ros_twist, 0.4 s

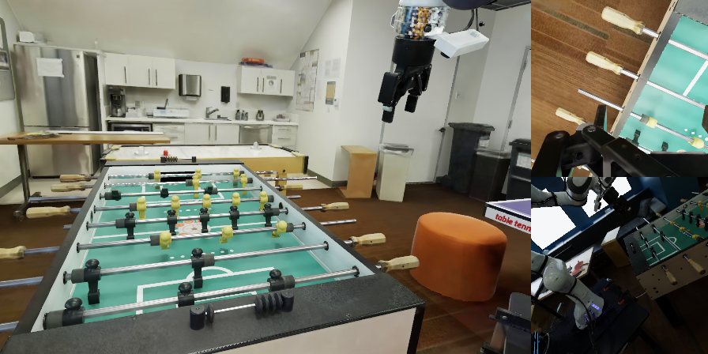R 468 -136 474, 14 -28 -95, 20 95 -25, 88. Camera 257 596 500, 60 -76 -25, -78 -63 6

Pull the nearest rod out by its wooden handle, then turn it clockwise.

twist: {linear: {x: -0.012, y: -0.015, z: -0.096}, angular: {x: -0.14, y: 0.17, z: 0.21}}
gripper: {position: 0.088}
